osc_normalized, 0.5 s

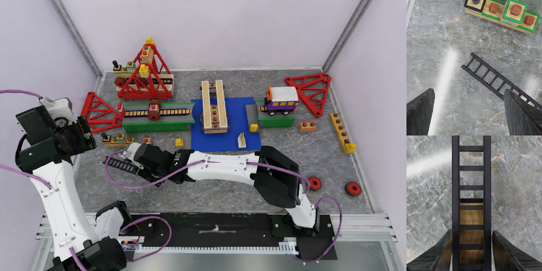R 159 213 90, 24 64 -73, 93 -36 -1, 31. L 217 407 231, 67 21 -71, 30 -95 -1, 54. Camera -110 4 850, 49 3 -87, 1 -100 -3

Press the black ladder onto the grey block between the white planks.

[0.195, -0.198, 0.277, -0.009, 0.006, -0.240, 0.60, 0.000, 0.000, 0.000, 0.000, 0.000, 0.000, -0.28]
